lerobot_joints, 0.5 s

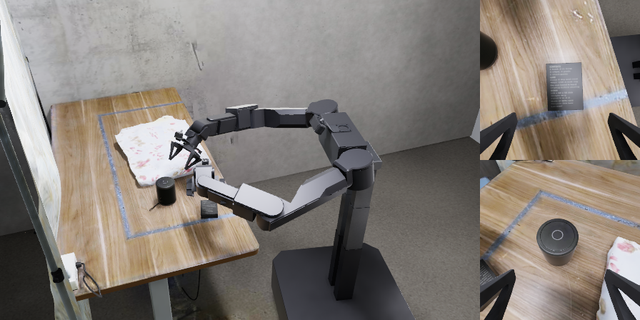R joints -74 31 63 -74 -72 0 53, 758 -113 157, 61 49 -63, 62 -78 -1, 99. L joints 79 -19 -67 54 89 -63 -86, 657 65 117, -4 -42 -91, -100 10 0, 99. Torso joints 100. Base. Camera 716 1508 1263, -11 -82 -56, -99 13 0
{"right_j1.pos": -74.4, "right_j2.pos": 30.9, "right_j3.pos": 63.4, "right_j4.pos": -74.3, "right_j5.pos": -72.1, "right_j6.pos": 0.3, "right_j7.pos": 52.6, "right_grip.pos": 99, "left_j1.pos": 79.0, "left_j2.pos": -19.4, "left_j3.pos": -66.6, "left_j4.pos": 54.0, "left_j5.pos": 89.1, "left_j6.pos": -63.2, "left_j7.pos": -86.3, "left_grip.pos": 99, "t1.pos": 100.0, "forward.pos": 0.0, "left.pos": 0.0, "turn_left.pos": 0.0}

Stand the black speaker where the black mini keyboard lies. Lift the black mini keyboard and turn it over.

{"right_j1.pos": -74.4, "right_j2.pos": 28.9, "right_j3.pos": 63.4, "right_j4.pos": -68.8, "right_j5.pos": -71.9, "right_j6.pos": 8.7, "right_j7.pos": 49.9, "right_grip.pos": 99, "left_j1.pos": 78.5, "left_j2.pos": -19.0, "left_j3.pos": -65.6, "left_j4.pos": 54.1, "left_j5.pos": 84.3, "left_j6.pos": -61.6, "left_j7.pos": -83.6, "left_grip.pos": 99, "t1.pos": 100.0, "forward.pos": 0.6, "left.pos": 1.0, "turn_left.pos": 0.0}
